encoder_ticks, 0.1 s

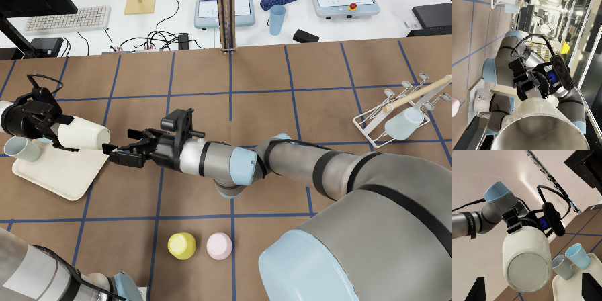R joints 120 -51 104 -232 -44 40, 442 253 306, 26 97 0, 74 -20 -65, 88. L joints -53 -119 -84 -157 52 75, 462 342 306, -26 -97 0, 25 -7 97, 77. Camera 181 -22 795, 42 4 -91, -2 -100 -5
3419,1464,3234,-594,1542,2498,88,1440,695,1087,264,2642,2905,77

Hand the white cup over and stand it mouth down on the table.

3429,1470,3217,-584,1532,2497,88,1435,701,1078,268,2637,2905,37
